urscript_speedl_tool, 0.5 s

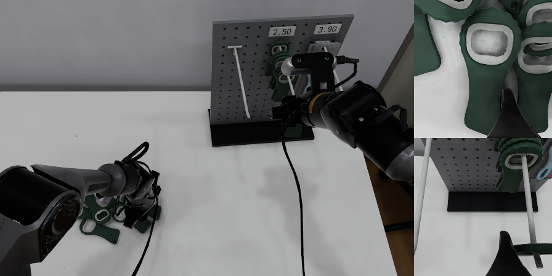R 184 524 400, -5 79 62, 100 -1 9, 45. L -150 826 316, -4 99 11, 39 -9 92, 41. Camera 844, 1 84 54, 100 -1 0

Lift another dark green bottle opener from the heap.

speedl(in_tool([0.002, 0.001, 0.006, 0.00, 0.00, 0.00]), a=5) # right
rq_move(174) # right
speedl(in_tool([0.000, -0.002, 0.003, 0.00, 0.00, 0.00]), a=5) # left
rq_move(151) # left
